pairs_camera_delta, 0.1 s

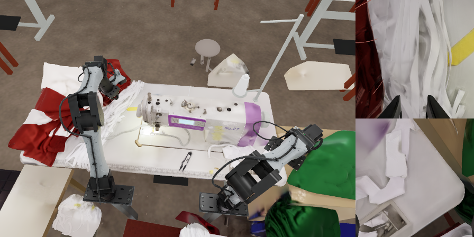R 439 156 893, 18 32 93, 76 56 -34, 97. L -331 -116 1099, 11 39 92, 80 51 -31, 23. Camera 964, 2 -54 -84

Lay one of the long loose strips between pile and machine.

R: position x=-3 y=-7 z=-10 rotation rx=+1.2 ry=-0.3 rz=-1.1 grip=+1 | L: position x=+3 y=+1 z=+25 rotation rx=+0.7 ry=+1.1 rz=+1.6 grip=-1
